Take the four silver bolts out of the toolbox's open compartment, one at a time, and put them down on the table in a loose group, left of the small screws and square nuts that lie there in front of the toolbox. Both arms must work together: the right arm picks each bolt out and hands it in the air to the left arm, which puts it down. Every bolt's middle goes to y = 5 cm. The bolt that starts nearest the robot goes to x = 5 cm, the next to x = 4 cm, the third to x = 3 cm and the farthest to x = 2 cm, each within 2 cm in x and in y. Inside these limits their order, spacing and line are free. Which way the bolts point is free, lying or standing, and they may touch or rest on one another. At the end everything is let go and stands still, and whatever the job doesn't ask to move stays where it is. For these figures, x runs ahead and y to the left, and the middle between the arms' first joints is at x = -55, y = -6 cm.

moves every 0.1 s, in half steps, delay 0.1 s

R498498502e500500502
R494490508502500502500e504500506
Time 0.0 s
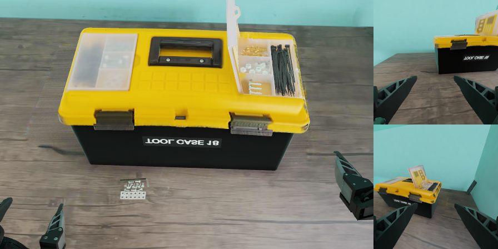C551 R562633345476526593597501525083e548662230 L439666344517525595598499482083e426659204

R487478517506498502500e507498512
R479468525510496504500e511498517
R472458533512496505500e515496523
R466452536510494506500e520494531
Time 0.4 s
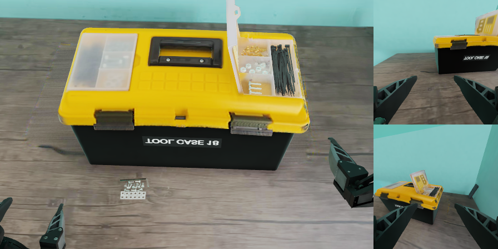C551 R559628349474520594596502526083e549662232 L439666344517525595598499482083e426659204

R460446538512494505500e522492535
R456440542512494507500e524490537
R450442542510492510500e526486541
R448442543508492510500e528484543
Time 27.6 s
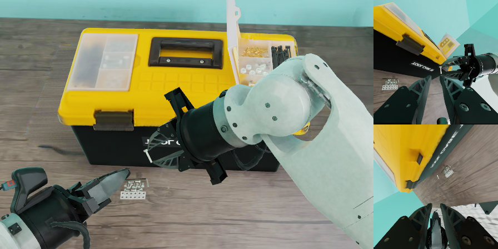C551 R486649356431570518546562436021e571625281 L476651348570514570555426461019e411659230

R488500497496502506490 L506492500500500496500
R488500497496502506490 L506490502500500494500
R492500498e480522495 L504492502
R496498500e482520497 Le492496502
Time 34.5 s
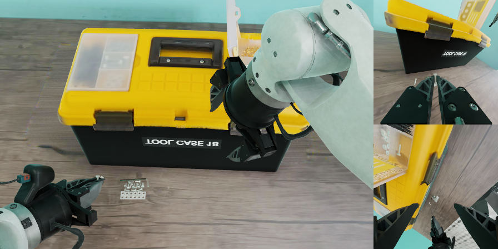C551 R513644363468591525531535411081e574612285 L463674359556542571583471452003e398650240

R569492529493526474500 L471558523508502536497
R551498530493520478500 L485554525505500524497
R535502530495514484500 L497544524503500512497
R521504525496510490500 L505538520500500508497
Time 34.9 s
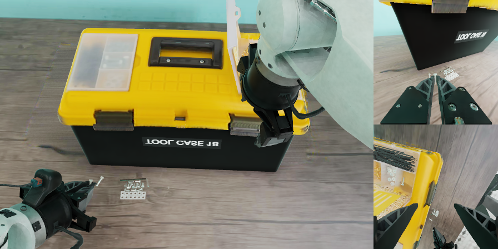C551 R526644369489597522520524405081e573598289 L457686365545550574587494451003e397649245

R521504519496510492500 L505530518
R517502515498508492500 L505524514500500504497
R508500510500504496500 L502514508
R506500510498502496500 L504510506
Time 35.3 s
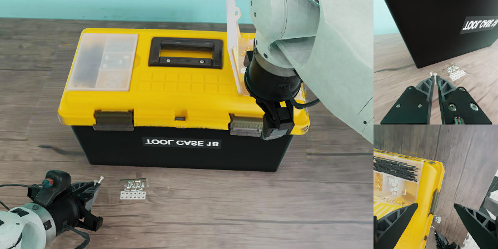C551 R529645373496598520516521403081e569594292 L457692368543552574587498451003e400649249

R507502512498504496500 L506510508500502502497
R507500512 L506512508
R506500510500504496500 L504510508500500502497
R507500512 L504510506
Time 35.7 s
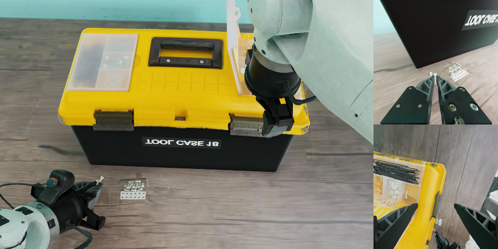C551 R530646375499598519514519403081e566593293 L458694370543552574587499450003e401649250

R504502510498504496500 L506510506502500502497
R508500508 L504508504
R502498504 L504504502
hold
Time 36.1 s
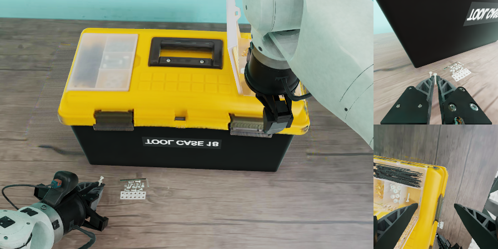C551 R531647376501598519513518402081e564593294 L458696371542552574587500450003e402650251

hold
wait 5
R502512498 L500500500500500500514
R502526496 L500500500500500500506
R504530494
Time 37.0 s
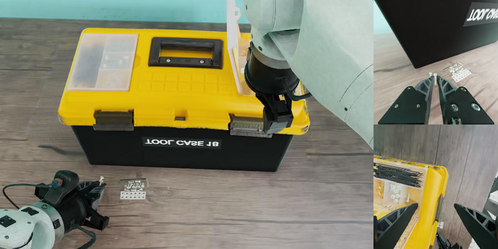C551 R531647376501598519513518403081e564593294 L459696371542552574587501450009e402650251

R504524492
R502518496 L498492494
R502516500 L498486490
R504510502 L493482488
